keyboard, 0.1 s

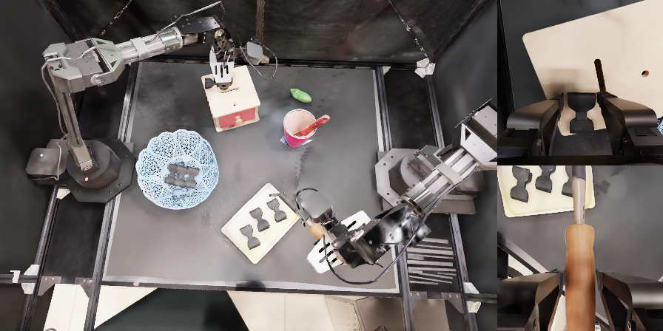R 187 761 78, -5 99 15, 78 -6 62, 29. L -73 843 570, 0 100 0, 6 0 -100, 38. Camera 964, 0 94 33, 100 0 0

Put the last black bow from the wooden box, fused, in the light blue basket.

R> x29 L> x22
